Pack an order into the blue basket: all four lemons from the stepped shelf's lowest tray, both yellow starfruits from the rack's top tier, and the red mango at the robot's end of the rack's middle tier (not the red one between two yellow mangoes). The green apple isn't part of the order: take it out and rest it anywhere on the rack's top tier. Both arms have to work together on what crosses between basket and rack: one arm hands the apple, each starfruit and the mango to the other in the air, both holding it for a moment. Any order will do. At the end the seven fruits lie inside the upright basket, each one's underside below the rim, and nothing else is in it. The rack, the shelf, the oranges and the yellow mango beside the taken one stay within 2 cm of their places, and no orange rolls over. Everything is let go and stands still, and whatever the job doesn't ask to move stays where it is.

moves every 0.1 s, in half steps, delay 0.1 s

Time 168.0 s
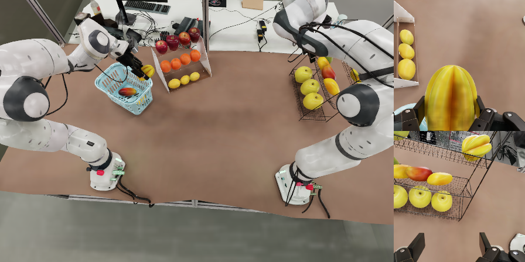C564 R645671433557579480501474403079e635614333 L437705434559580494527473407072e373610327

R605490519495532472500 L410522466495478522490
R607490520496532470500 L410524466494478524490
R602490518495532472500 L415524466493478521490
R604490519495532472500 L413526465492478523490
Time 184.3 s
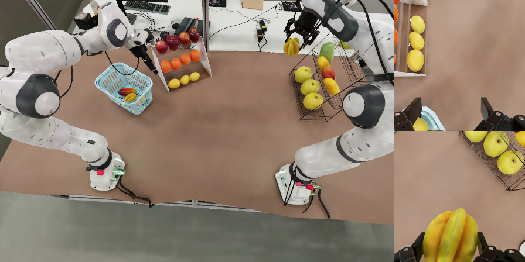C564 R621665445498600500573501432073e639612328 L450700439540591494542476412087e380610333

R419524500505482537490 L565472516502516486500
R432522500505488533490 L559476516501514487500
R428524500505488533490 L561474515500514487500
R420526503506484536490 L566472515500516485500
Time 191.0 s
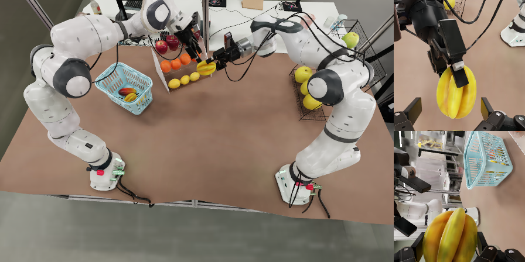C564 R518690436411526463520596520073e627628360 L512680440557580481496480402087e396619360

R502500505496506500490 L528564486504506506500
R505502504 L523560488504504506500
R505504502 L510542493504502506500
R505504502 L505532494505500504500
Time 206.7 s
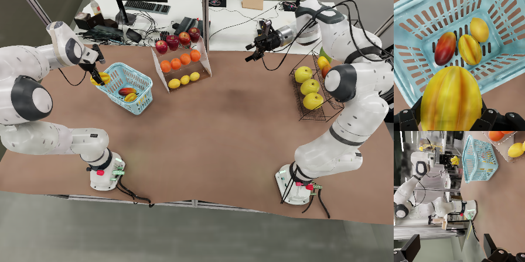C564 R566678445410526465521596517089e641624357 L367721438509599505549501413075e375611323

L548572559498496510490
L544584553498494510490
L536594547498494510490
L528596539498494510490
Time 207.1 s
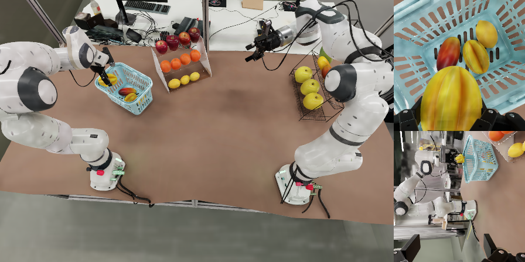C564 R566678445410526465521596517089e641624357 L373731444504600507549504413075e375610333

L521602527497494507490
L516604518498494504490
L510604511497494501490
L509578509497494501490
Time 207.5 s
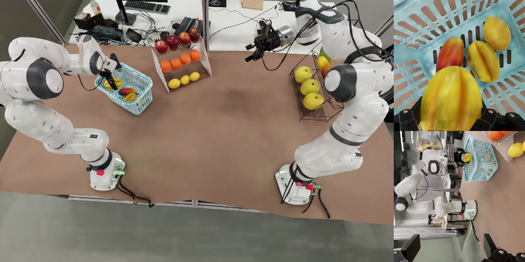C564 R566678445410526465521596517089e641624357 L375744447500600507549506413075e376612344

L508570506497494501490
L507562508497494501490
L508558506498494499490
L508556506498494499490
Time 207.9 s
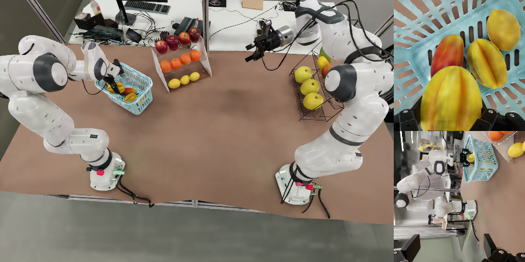C564 R566678444410526465521596517089e641624357 L375755447500600506549506413075e376614352

L508550506498494499490
L508540506498494499490
L506534505498494499490
L507530503498494499490
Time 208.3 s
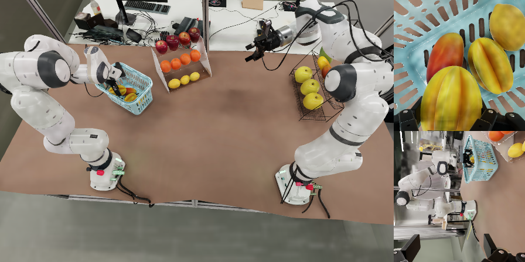C564 R566678445410526465521596517089e641624357 L375760447500600506549506413075e376615356

L507530503498494499490
L507530503498494499490
L507532503498494499490
L507528503498494499490
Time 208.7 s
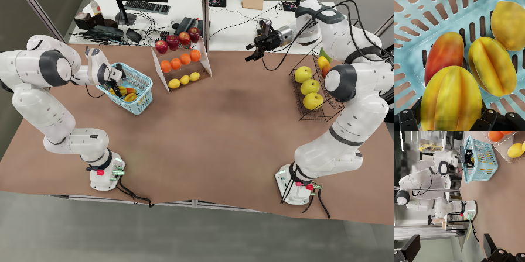C564 R566678445410526465521596517089e641624357 L375762448500600507549506413075e376615358

L507526503497494501490
L507526503497494501490
L507526503497494501490
L507526503498494499490
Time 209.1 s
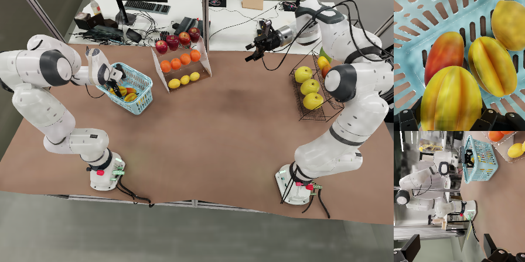C564 R566678445410526465521596517089e641624357 L375762448500600507549506413075e376616359

L507526503498494499490
L507526503498494499490
L507526503496494498490
L507526503496494498490
L507526503496494498490
L507526503496494498490
L507526503496494498490
L507524503496494498490
L507524503496494498490
L507524503496494498515
L507524503496494498515
L507524503496494498515
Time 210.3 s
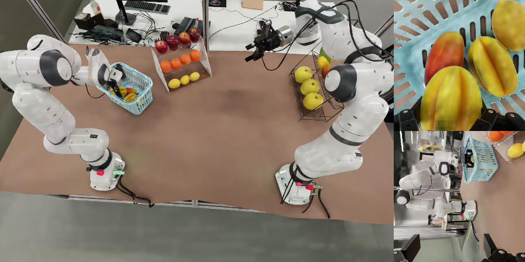C564 R566678445410526465521596517089e641624357 L375762448500600507549506413078e376616359

L509522504498494499509
L507510508
L507500510
L506492507
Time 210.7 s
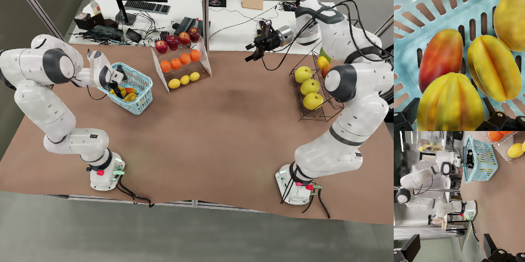C564 R566678445410526465521596517089e641624357 L375766447500600505550505414090e376617362

L506492505
L506492505
L506492505
L506492505
L506460505
L505426502
L503386497
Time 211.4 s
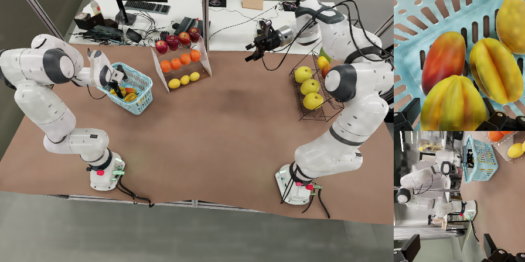C564 R566678445410526465521596517089e641624357 L375765449500600506551506414090e376617361

L502354490
L502332486
L502324481
L533342491503490499500
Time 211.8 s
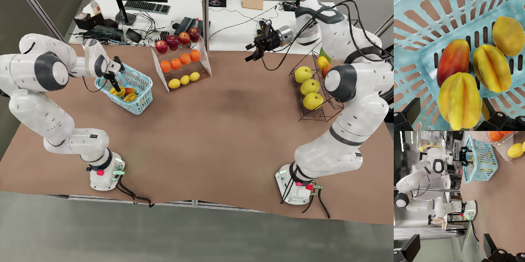C564 R566678445410526465521596517089e641624357 L375748451499600506551506414090e376613351

L565364503506480496500
L589404507509474495500
L597436509509474495500
L594456510507474494500
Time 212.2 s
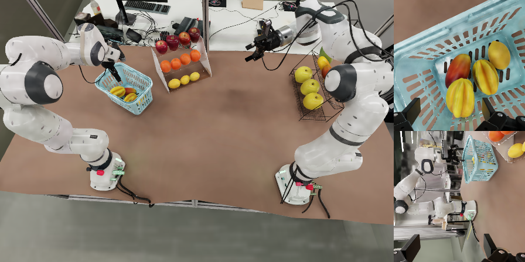C564 R566678445410526465521596517089e641624357 L384729454499599512558510419090e377611339

L563470502504480495500
L561474506507480494500
L567476508510480493500
L580476512512478492500
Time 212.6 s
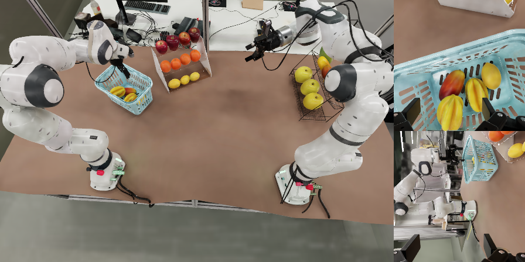C564 R566678445410526465521596517089e641624357 L396725456500599515567512426090e379611338

L564480509510484493500
L568486509510484493500
L571490513510482492500
L581492515513480491500
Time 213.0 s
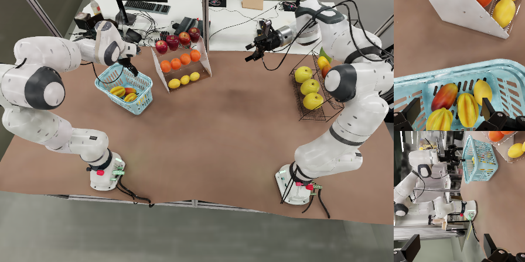C564 R566678445410526465521596517089e641624357 L407723458501598521573513433090e380611338

L563496511510486493500
L566502510511486494500
L569506514511484494500
L578508516514484493500
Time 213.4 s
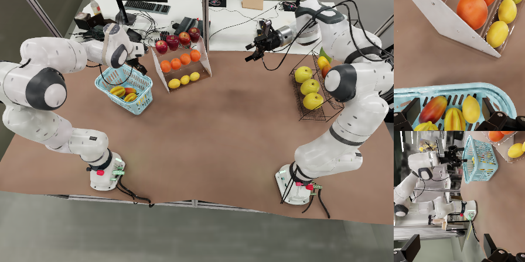C564 R566678445410526465521596517089e641624357 L419723459504596527579513441090e382611339

L561508510511488496500
L563512511511488494500
L566514515512486492500
L578518518515486491500
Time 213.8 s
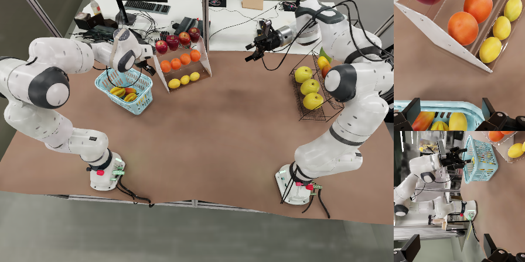C564 R566678445410526465521596517089e641624357 L430725460506594533584513447090e384612342

L560514512510490493500
L564520514510490493500
L567522517510488492500
L579526520514488489500
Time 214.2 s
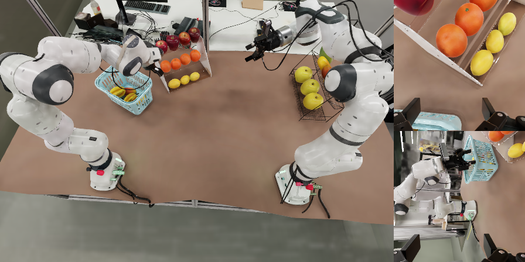C564 R566678445410526465521596517089e641624357 L441728461507592538587513453090e385613347

L562520517510492492500
L564526518509492491500
L566528524511492490500
L576534526512490488500
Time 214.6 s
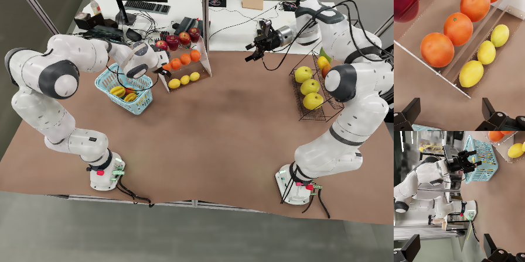C564 R566678445410526465521596517089e641624357 L452733463510590543590511458090e387615354

L559528525509492489500
L559532529509494489500
L561536534512494488500
L570540539513492486500
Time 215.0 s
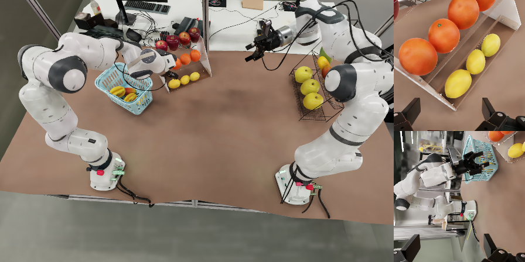C564 R566678445410526465521596517089e641624357 L462738464513587548592507462090e390618362

L556532532509494489500
L557534539509496489500
L554534546510498487500
L552532550510498487500
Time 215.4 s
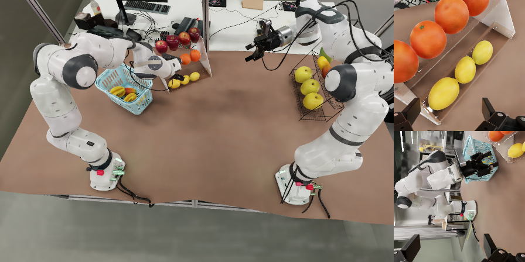C564 R566678445410526465521596517089e641624357 L472745467517583552593503465090e396624371

L548530548509498489500
L535518538508500493500
L525516538507500494500
L517512536504500495500
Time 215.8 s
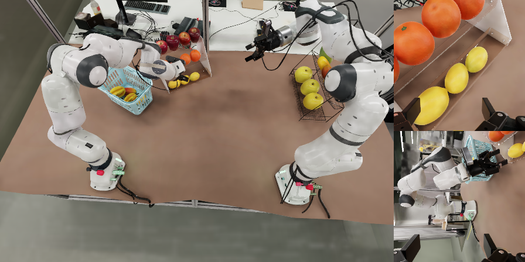C564 R566678445410526465521596517089e641624357 L477750471520582554594500465090e400629376

L510510535
L507508532
L506506529
L505504527
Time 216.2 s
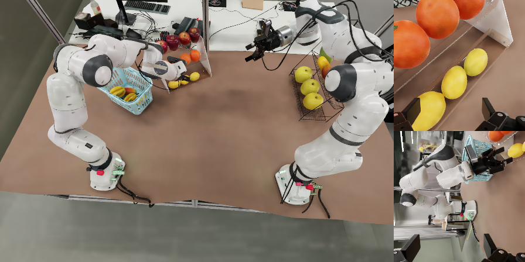C564 R566678445410526465521596517089e641624357 L479754474521581554594499466090e402632379

L505504527
L504504526
L503500523
L502496519
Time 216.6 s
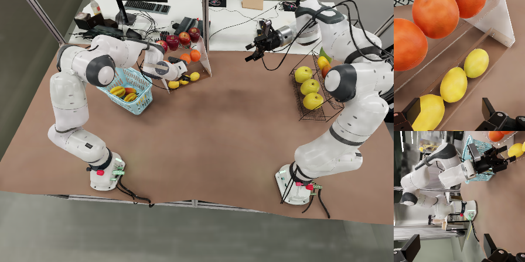C564 R566678445410526465521596517089e641624357 L480756476521581554594498466090e403634381

L501492516
L500488515
L499486513
L497486512
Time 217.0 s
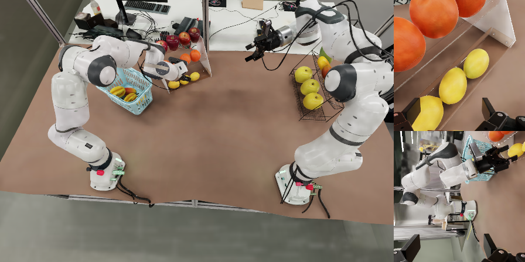C564 R566678445410526465521596517089e641624357 L481757476521581554594498466090e403635382

L497486512
L497486512
L497486512
L497486512
L497486512
L497488512
L497490507
L497494503
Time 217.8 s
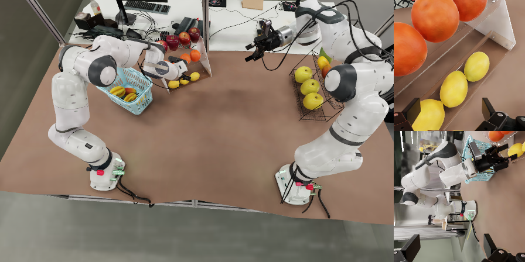C564 R566678445410526465521596517089e641624357 L480756478522580555594499465090e404635382

L498496499
L498496499
L498496499
L498496499
L498496499
L498496499
L498496499
L498496499
L498496499
L498496499
L501518516502498501481
L508536530500496500481
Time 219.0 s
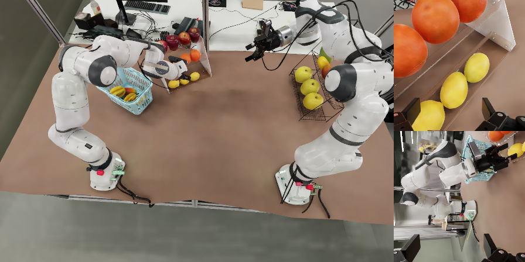C564 R566678445410526465521596517089e641624357 L480756478522580556594499465089e404636382

L510538531500496500484
L515552535500498500494
L517558536
L518556537
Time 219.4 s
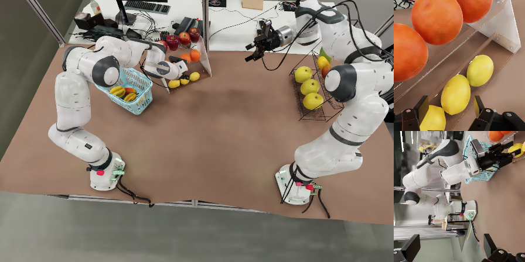C564 R566678445410526465521596517089e641624357 L481759481521580556594499467071e405638385

L517544530
L516538527
L513534524
L512532521
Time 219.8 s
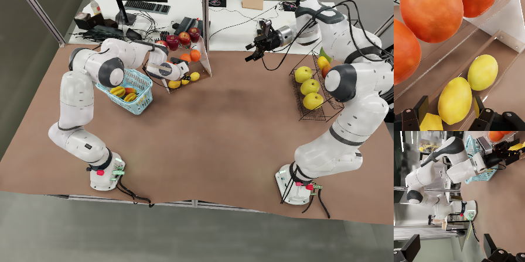C564 R566678445410526465521596517089e641624357 L482765485521580556594499467071e407643388

L511530518
L511528518
L510528518
L508528521
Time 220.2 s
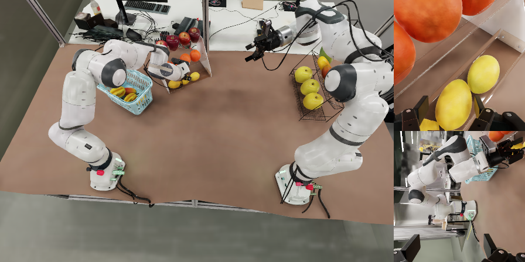C564 R566678445410526465521596517089e641624357 L483767486521580556594499467071e408646390

L506526520
L502524519
L501520518
L500516515
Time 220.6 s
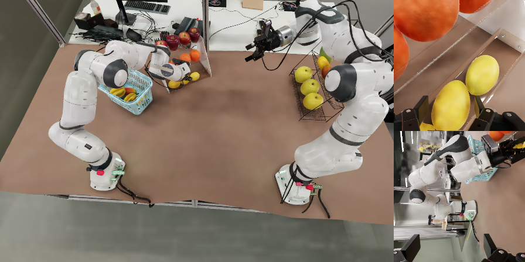C564 R566678445410526465521596517089e641624357 L484769487521580556594499467071e409648391

L500514513
L499512513
L499510513
L499510513
L499510513
L499510513
L499510513
L499510511
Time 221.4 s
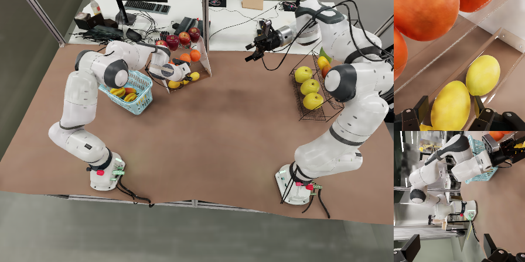C564 R566678445410526465521596517089e641624357 L484769488521580556594499467071e409649391

L498508510
L497506507
L496502505
L497502503
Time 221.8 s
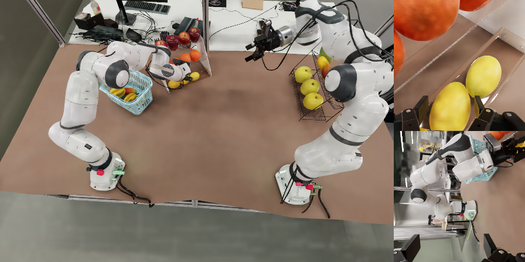C564 R566678445410526465521596517089e641624357 L485771488521580556594499467071e409650392

L497500503
L497500503
L497500503
L497500503
L497500503
L497500503
L497500503
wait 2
L497500503500500500460
L497500501500500500460
L500500500500500500460
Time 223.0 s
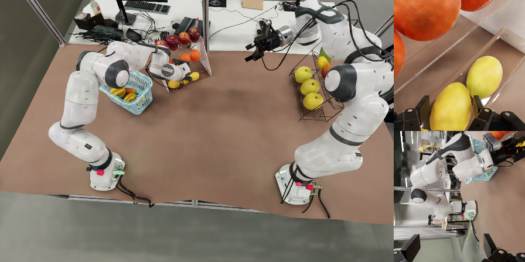C564 R566678445410526465521596517089e641624357 L484771489521580557594499467063e409650392

L504502495500502500460
L507502494500502500460
L507502494500502500460
L507502494500502500460
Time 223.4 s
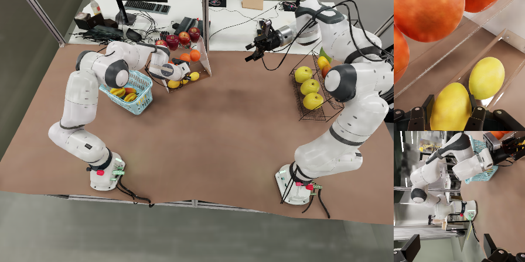C564 R566678445410526465521596517089e641624357 L483770490521580557595499467055e409650392

L507502494
L507502494
L505502494
L505502494
L505488489
L505476485
L504462477
L501448470
L496430461
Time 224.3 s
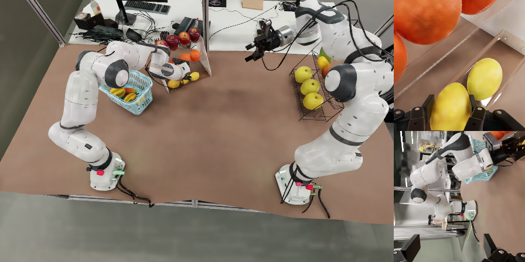C564 R566678445410526465521596517089e641624357 L484769490521579557594499466055e409649392

L489418451
L483410442
L476408436496496505490
L471434443496496505490
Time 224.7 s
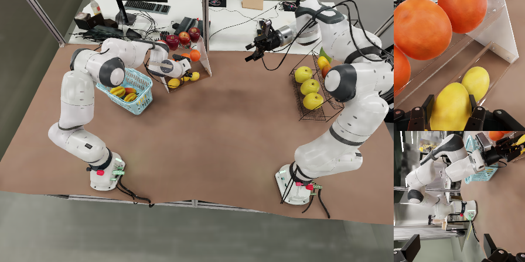C564 R566678445410526465521596517089e641624357 L487759488524578557594497465055e407644388

L471460452495496506490
L473484459495496506490
L476496465496498505490
L480500467496498505490
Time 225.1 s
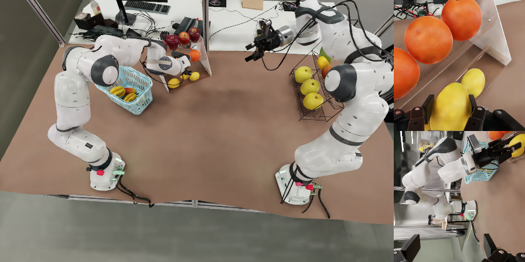C564 R566678445410526465521596517089e641624357 L485753485523579557594497466055e404638385

L483496470
L484492473
L486490474
L486490474
L486490474
L486490474
